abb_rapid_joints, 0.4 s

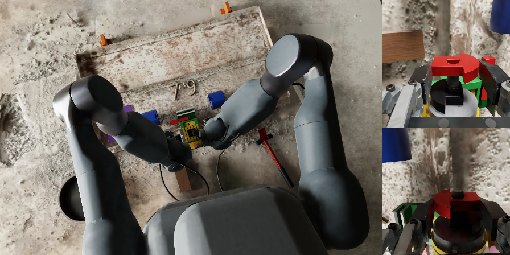R joints 24 82 -118 106 -94 34 -28, 315 -70 125, 21 1 -98, -98 -7 -21, 49. L joints -24 -84 125 -110 81 -24 44, 304 95 123, 30 3 -95, 95 8 30, 50. Camera 140 43 1331, 16 -3 -99, -21 -98 0
T_ROB_R: MoveAbsJ [23.8,81.8,-118.5,106.0,-94.0,34.2,-28.5], vmax, fine, tool0;
T_ROB_R: g_MoveTo 49.3;
T_ROB_L: MoveAbsJ [-23.8,-84.0,124.8,-109.9,81.4,-24.2,43.9], vmax, fine, tool0;
T_ROB_L: g_MoveTo 49.5;

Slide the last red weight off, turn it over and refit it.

T_ROB_R: g_MoveTo 6.3;
T_ROB_L: MoveAbsJ [-21.0,-80.8,119.7,-109.0,83.5,-29.6,44.8], vmax, fine, tool0;
T_ROB_L: g_MoveTo 7.5;
